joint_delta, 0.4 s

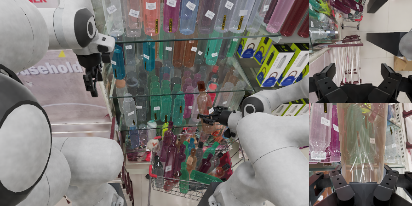R joints -81 50 51 -148 109 150 -59, 428 -225 0, 67 61 -43, -67 75 2, 63. L joints 0 -39 0 -155 0 112 46, 316 252 280, -7 -1 -100, -100 0 7, 85. Camera -215 48 768, 68 -1 -74, -1 -100 0

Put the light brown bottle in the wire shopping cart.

R660583310589683521297461
